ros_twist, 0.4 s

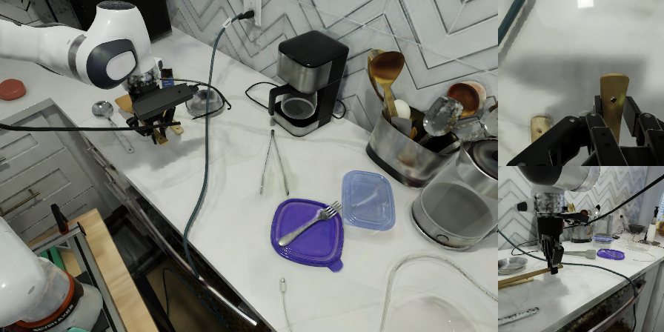R 390 199 73, -1 -2 -100, -100 -4 1, 24. Camera 237 -420 654, 38 51 -77, 80 -60 0

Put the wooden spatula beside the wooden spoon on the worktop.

twist: {linear: {x: -0.003, y: 0.039, z: -0.064}, angular: {x: 0.01, y: -0.01, z: -0.01}}
gripper: {position: 0.000}
